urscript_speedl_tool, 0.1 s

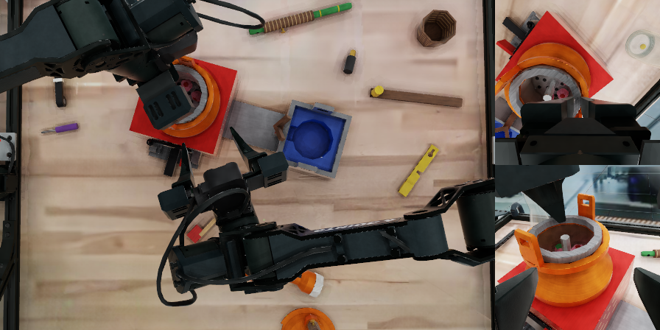R -62 712 61, -33 32 89, 94 8 33, 71. L -135 719 172, 15 98 9, -48 0 88, 8. Camera 865, -1 100 4, 100 1 0

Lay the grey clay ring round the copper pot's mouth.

speedl(in_tool([0.000, 0.000, 0.000, 0.00, 0.00, 0.00]), a=5) # right
rq_move(28) # right
speedl(in_tool([0.002, 0.010, 0.002, 0.00, 0.00, 0.00]), a=5) # left
rq_move(255) # left
